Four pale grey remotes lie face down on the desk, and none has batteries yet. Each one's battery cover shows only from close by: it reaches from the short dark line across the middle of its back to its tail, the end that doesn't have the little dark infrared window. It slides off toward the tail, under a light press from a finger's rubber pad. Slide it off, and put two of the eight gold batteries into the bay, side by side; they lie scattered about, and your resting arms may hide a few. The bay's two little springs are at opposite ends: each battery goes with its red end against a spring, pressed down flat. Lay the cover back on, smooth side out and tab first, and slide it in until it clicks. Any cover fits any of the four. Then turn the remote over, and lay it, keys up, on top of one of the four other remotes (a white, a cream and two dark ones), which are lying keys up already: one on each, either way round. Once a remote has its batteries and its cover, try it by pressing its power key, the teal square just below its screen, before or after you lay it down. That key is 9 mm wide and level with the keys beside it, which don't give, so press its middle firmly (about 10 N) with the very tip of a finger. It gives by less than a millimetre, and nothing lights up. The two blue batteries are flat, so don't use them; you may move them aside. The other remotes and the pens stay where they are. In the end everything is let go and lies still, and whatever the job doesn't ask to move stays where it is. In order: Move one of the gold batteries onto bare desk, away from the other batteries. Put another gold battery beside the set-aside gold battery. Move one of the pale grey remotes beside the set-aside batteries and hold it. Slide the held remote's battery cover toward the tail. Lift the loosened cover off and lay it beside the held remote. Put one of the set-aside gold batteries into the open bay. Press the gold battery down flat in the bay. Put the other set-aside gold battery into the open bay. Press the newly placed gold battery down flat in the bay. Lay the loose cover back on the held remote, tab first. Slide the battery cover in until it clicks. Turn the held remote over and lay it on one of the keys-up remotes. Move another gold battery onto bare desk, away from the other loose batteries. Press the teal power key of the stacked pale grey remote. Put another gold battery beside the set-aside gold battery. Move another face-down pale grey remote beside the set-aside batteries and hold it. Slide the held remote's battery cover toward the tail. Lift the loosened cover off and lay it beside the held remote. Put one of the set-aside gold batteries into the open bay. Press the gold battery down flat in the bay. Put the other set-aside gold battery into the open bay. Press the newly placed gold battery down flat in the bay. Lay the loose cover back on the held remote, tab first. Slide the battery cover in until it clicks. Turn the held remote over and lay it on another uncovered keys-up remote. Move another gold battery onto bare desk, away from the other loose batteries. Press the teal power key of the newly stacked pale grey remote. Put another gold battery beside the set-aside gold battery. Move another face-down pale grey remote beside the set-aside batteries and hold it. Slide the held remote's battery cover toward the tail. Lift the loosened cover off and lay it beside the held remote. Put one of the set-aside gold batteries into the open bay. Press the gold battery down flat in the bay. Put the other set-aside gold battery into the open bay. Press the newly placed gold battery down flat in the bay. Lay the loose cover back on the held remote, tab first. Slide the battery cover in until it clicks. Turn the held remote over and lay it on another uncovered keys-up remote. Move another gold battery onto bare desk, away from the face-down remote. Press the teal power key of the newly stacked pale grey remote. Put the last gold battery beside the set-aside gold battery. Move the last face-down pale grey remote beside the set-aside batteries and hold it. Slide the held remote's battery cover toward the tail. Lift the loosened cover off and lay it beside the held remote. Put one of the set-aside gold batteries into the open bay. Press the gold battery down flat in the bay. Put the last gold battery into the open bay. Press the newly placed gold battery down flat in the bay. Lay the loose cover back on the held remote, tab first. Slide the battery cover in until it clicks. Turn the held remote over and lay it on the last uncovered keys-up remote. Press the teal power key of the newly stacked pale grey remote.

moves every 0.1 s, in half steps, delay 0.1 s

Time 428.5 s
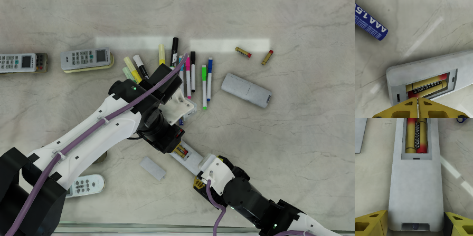C579 R514710262443567548564499577044 L496705276533591476570459442000

L494550493495500505500
L494548493495502505500
L494548493495500505500
L494540493495500505500
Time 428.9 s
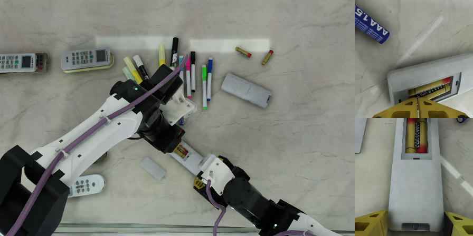C579 R514710262443567548564499577044 L496706276533591476570459441000

L494532493
L492532494495500505500
L492536494495500505500
L492542494495500505500
L492554494
L492564494497500503500
L492576492
L489588490495500505500
